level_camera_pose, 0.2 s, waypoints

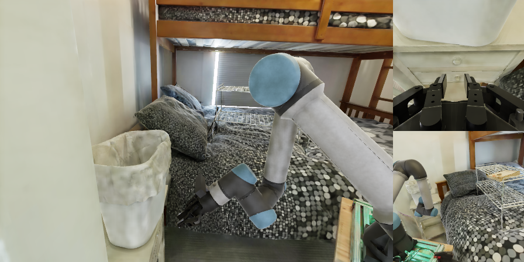R -35 527 538, -73 68 -1, 0 1 100, 28. Camera 475, 1 33 94, 100 -3 0
R491632384427568499500501600028

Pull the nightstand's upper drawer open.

R489634385426567499500501600028
